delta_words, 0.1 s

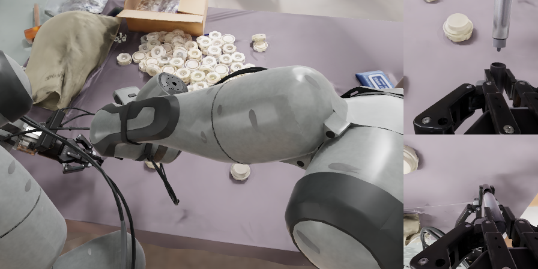R -252 681 407, -57 82 6, -10 0 -100, 18. L -331 783 414, 82 57 -9, -10 0 -99, 18. Camera 857, 0 83 55, 100 0 0

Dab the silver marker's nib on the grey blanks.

R left 4 down 6 tipaway 0 close 17 L close 18
